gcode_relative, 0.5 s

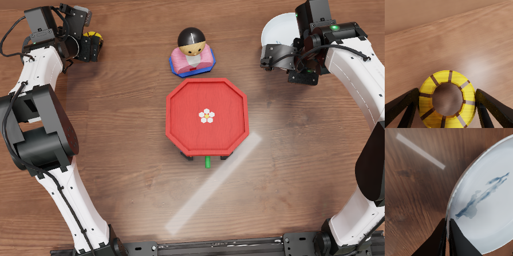R 424 -219 117, 31 -6 -95, 93 -20 32, 5. L 583 327 66, 66 -26 -71, -37 -93 -1, 67. Camera 30 52 850, 33 0 -94, -6 -100 -2

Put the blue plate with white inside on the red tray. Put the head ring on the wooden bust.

T1 G91 G1 X-35.0 Y32.5 Z14.9 A0.3 B-0.2 C7.0 S0.0
T2 G91 G1 X-18.5 Y-37.0 Z23.5 A0.1 B0.6 C-1.1 S27.2
